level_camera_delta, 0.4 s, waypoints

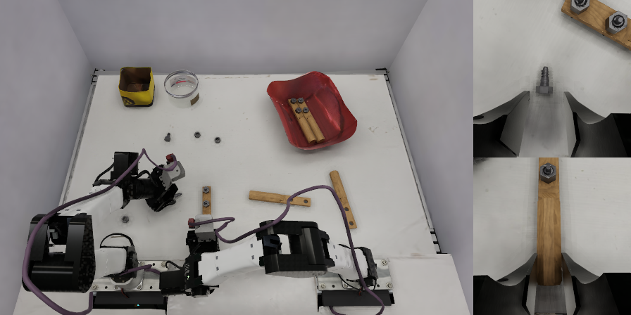R -85 958 263, -4 49 87, 100 -4 6, 27. L -202 939 395, 61 71 35, 50 -1 -87, 42. Camera 978, 0 87 49, 100 0 0

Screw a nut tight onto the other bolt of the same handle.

R492495507506499503521 L501499501501501500501
